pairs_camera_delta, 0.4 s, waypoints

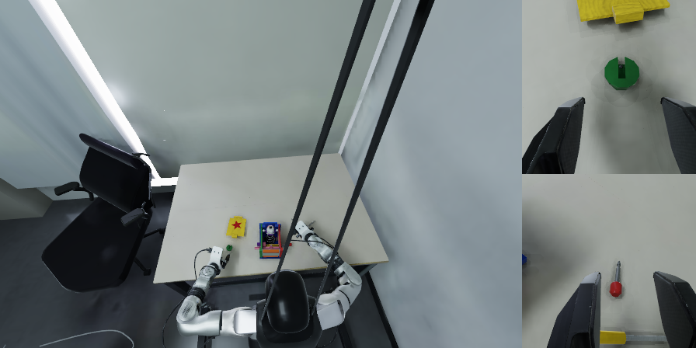R 192 268 1088, -35 -34 87, 76 -64 6, 30. L -180 392 1027, 24 -19 95, 96 20 -20, 48. Camera 1094, -2 -65 -76

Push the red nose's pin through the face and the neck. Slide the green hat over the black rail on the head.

R: position x=+21 y=+18 z=+32 rotation rx=-19.9 ry=-1.3 rz=+18.0 grip=-1 | L: position x=+0 y=+0 z=+0 grip=-1
